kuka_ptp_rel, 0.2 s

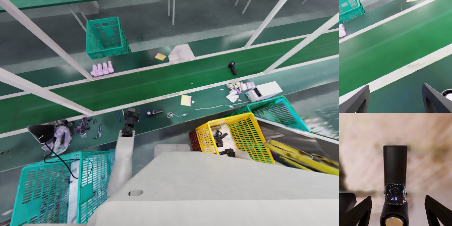R joints 5 -22 -22 16 -64 -29 -6, 80 -593 -219, 0 0 -100, -98 -17 0, 62. L joints -30 10 8 -107 -6 8 6, 442 336 197, 93 2 -38, -8 -96 -27, 61. Torso joints -109. Base. Camera 162 58 919, 33 -1 -94, 0 -100 1

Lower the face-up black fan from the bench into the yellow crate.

R: PTP_REL {A1 0.04, A2 -0.02, A3 0.00, A4 -0.14, A5 0.00, A6 0.00, A7 0.00}
R: GRIP(63.1)
L: GRIP(62.4)
